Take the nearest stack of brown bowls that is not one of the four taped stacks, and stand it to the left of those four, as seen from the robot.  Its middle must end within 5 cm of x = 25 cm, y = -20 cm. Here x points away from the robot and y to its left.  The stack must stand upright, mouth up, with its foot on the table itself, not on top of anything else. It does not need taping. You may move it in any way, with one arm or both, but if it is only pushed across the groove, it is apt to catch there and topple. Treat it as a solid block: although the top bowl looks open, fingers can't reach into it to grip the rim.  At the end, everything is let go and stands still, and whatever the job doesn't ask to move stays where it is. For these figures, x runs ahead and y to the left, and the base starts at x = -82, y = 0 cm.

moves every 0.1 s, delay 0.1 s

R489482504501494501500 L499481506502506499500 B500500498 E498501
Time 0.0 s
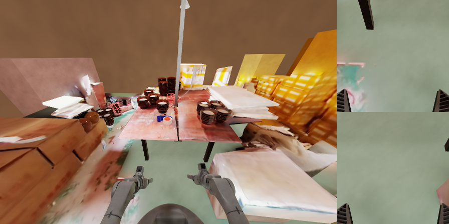C530 R556715350495586551600505502119e551611231 L452720345502588548600498499119e438611229 E500530

R478464508503488501500 L498462512503513498500
R473455510504485501500 L494454513504516498500
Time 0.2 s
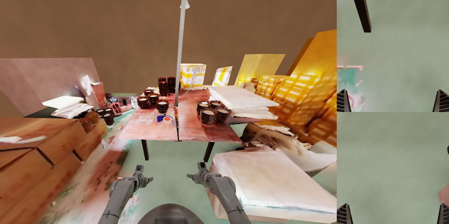C530 R551708353490585552599506510119e553611231 L452712348508586550599496490119e433610229 E500530

R474456508504485501500 L493454512504516498500
R474456508504485502500 L493454512504516499500
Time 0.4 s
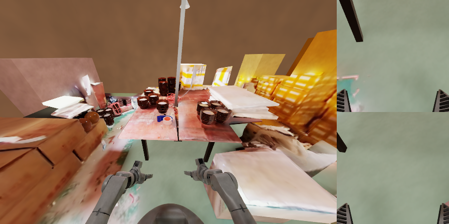C530 R546699354484583553598506520119e557611230 L452703350516584551598495479119e425608230 E500530

R473455509503485502500 L492453513503516499500
R473454510503485501500 L493452514504516498500
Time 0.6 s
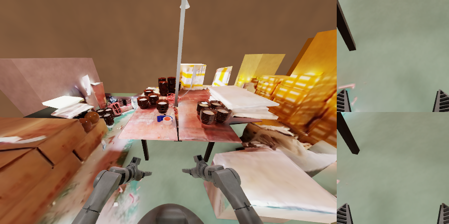C530 R541691355477582553595507531119e562612231 L452694352523583550595494468119e416604231 E500530

R473453511504485501500 L492451516505516499500
R473454511504485501500 L493452516504517499500
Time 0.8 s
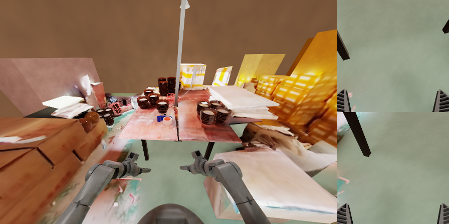C530 R535681358470580552591508540119e567612235 L450685354530581550590493458119e408600234 E500530

R473454511504485501500 L494451517504517498500
R473453512504485502500 L492450518505516498500
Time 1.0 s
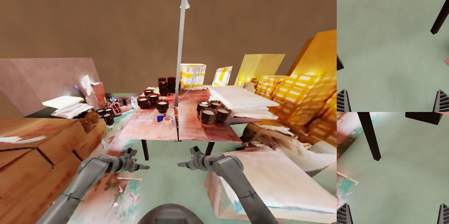C530 R529673359464578551586507550119e572612239 L450676357537580548585492447119e401595238 E500530

R474453512505485502500 L493451517505516499500
R474453512505485501500 L493451516505516499500
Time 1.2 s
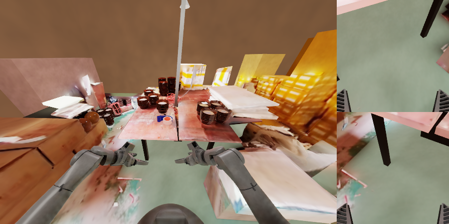C530 R524663362457576549581507559119e576611245 L449666360544578546578493438119e395589241 E500530

R474454511504485501500 L493450517505516498500
R474453512504485501500 L493451517505516498500
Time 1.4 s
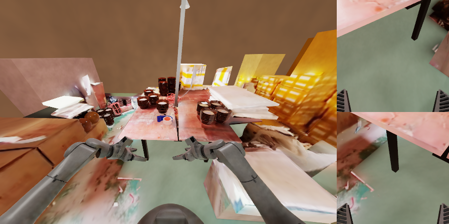C530 R518654363451574546574507567119e580609252 L449657362550575542570493429119e390583245 E500530

R475453513505485501500 L493450517505515499500
R474452513505485501500 L493449517505515499500
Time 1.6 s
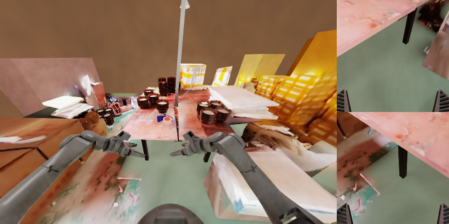C530 R512646365446573542566506575119e583607260 L448647365556573539562495422119e387577250 E500530

R474452513505486501500 L494450517505516498500
R474452514505486501500 L494449518505516498500e488459531
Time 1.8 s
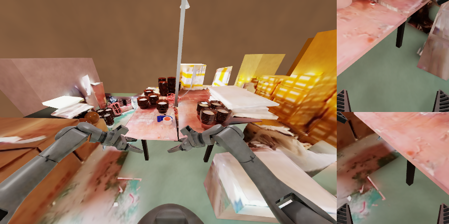C530 R507636367441571539558504581119e586603268 L447638367561572534552495415119e385571255 E500530

R474452513505485502500e513473545 L494447519505516498500e490457533
R475451514505485502500e512470545 L488445521506515499500
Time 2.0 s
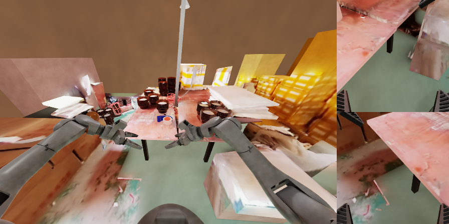C530 R500628368436569533549503587119e588599276 L448630369566570527542496409119e383565261 E500530

R477451516505486501500 L490443522506515498500
R486468511503492501500 L494463515505509499500
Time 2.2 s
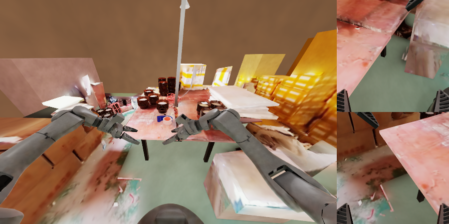C530 R496619370432568529540501592119e589594284 L448622371571568520531496405119e382558267 E500530

R496485507502497500500 L490476514505501500500
L498494503
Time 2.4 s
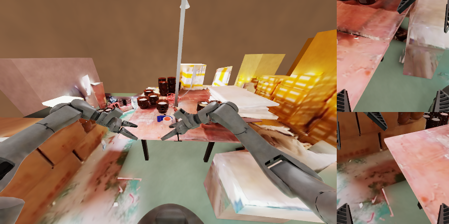C530 R495615372431567528538500592119e590591287 L445616374571567522530500404119e382554270 E500530

hold
R499501499
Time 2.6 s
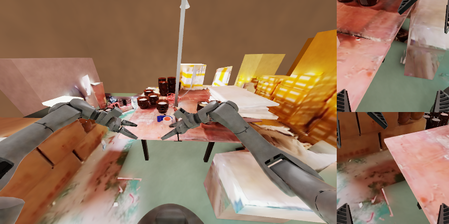C530 R495615372431567528538500592119e590591288 L445616374571567522530500405119e382554269 E500530

R499502499
R499501499
